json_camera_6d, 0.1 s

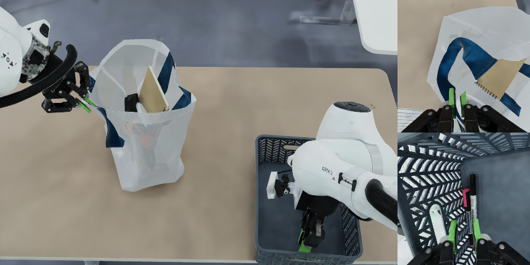R 234 246 1005, -17 86 49, 14 -47 87, 20. L -254 -64 1031, 43 43 79, 65 -76 5, 7. Camera 1045, 0 -56 -83
{"right": {"position": [0.234, 0.246, 1.005], "rotation": [-0.975, -0.218, 0.037, 0.138, -0.469, 0.872], "gripper": 0.020}, "left": {"position": [-0.254, -0.064, 1.031], "rotation": [-0.623, -0.495, 0.605, 0.653, -0.756, 0.054], "gripper": 0.007}}

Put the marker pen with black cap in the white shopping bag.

{"right": {"position": [0.235, 0.262, 1.024], "rotation": [-0.977, -0.211, 0.031, 0.131, -0.476, 0.870], "gripper": 0.016}, "left": {"position": [-0.254, -0.064, 1.032], "rotation": [-0.623, -0.495, 0.606, 0.652, -0.756, 0.053], "gripper": 0.000}}
